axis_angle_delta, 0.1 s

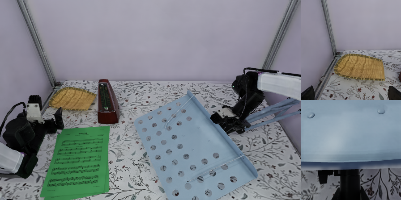R 337 -252 84, -18 49 -85, 92 39 3, 23. L 376 413 152, 99 11 -3, 11 -99 -9, 94. Camera -165 8 671, 76 2 -65, 2 -100 -1

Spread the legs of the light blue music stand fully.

right position: 0.9 0.9 2.4; rotation: 0.64 -0.47 -0.61 3.9; gripper: 0.0
left position: 0.0 0.0 0.0; gripper: 5.2
